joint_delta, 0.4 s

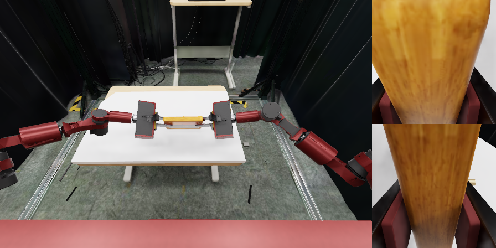R joints 157 -66 -151 -77 -64 -48 102, 592 -59 102, 13 94 -32, 92 0 39, 21. L joints -133 -64 165 -75 44 -30 -61, 590 74 104, 14 -94 -31, -92 -1 -39, 21. Torso joints 472. Base. Head 0 48. Camera 95 0 648, 67 0 -74, 0 -100 0

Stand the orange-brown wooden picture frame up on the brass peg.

R517448540629536360621498 L459464501603493375307497 B500500500
